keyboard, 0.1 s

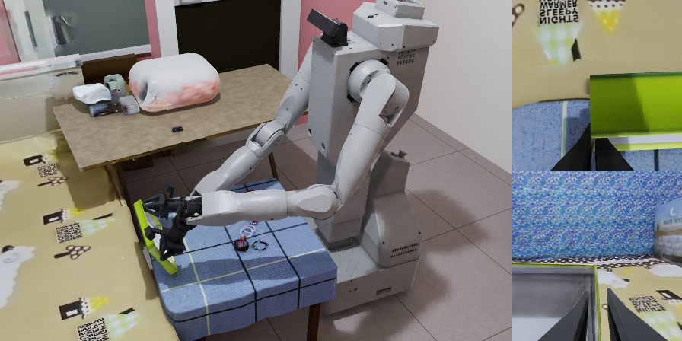R -433 1194 1504, -90 -27 -34, -36 2 93, 18. L -321 1216 1246, -50 85 -17, -33 -1 94, 3. Camera 1322, 0 56 83, 100 0 0

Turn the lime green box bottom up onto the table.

L> d1 f3 w1 x3
